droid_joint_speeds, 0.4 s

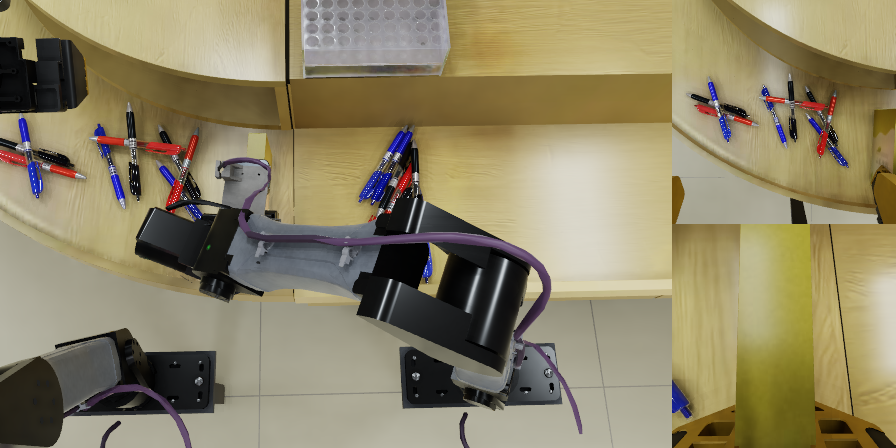R joints 69 107 64 -36 33 69, 211 72 53, 57 -5 -82, -6 -100 1, 19. L joints 12 77 98 -83 5 10, 276 272 320, 47 1 -88, 1 -100 -1, 93. Camera -41 -25 837, 30 -2 -95, -2 -100 1

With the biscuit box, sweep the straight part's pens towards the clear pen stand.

[0.00, 0.00, -0.01, 0.03, 0.01, 0.00, 0.37, 0.00, 0.00, 0.00, 0.00, 0.00, 0.00, 0.00]
